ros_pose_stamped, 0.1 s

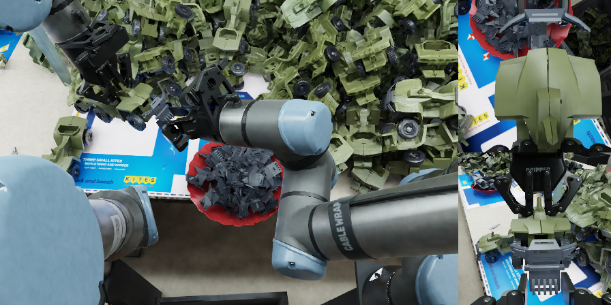R 255 159 238, 34 81 -48, 92 -40 -1, 37. L 299 268 219, -13 -32 -94, -92 40 -1, 18. Camera -118 -10 731, 53 7 -85, 12 -99 -1
right_pose: {position: {x: 0.2548, y: 0.1594, z: 0.2378}, orientation: {x: -0.721, y: -0.471, z: -0.423, w: 0.283}}
right_gripper: {position: 0.0372}
left_pose: {position: {x: 0.2995, y: 0.2675, z: 0.2186}, orientation: {x: 0.541, y: -0.823, z: 0.097, w: 0.143}}
left_gripper: {position: 0.0185}

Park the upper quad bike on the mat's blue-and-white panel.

right_pose: {position: {x: 0.2560, y: 0.1633, z: 0.2379}, orientation: {x: -0.721, y: -0.471, z: -0.422, w: 0.283}}
right_gripper: {position: 0.0004}
left_gripper: {position: 0.0005}
